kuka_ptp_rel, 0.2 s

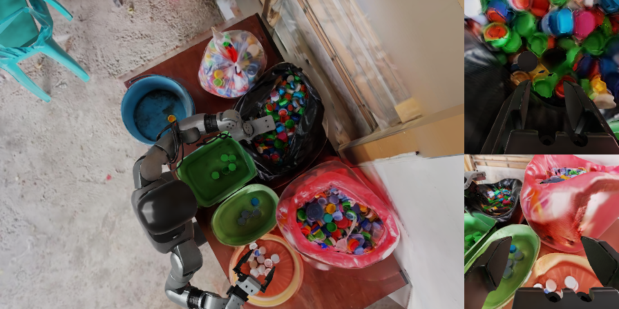R joints 18 -20 -64 -36 36 38 69, 177 -277 202, 89 39 -25, 39 -92 -5, 82. L joints -77 33 -30 33 -91 74 46, 386 102 93, 43 -9 -90, -21 -98 0, 38. Camera 214 -11 1454, 4 6 -100, 88 -48 0

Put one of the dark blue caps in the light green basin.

L: PTP_REL {A1 0.53, A2 -0.23, A3 -1.15, A4 0.49, A5 2.21, A6 -1.27, A7 -2.63}
L: GRIP(37.3)
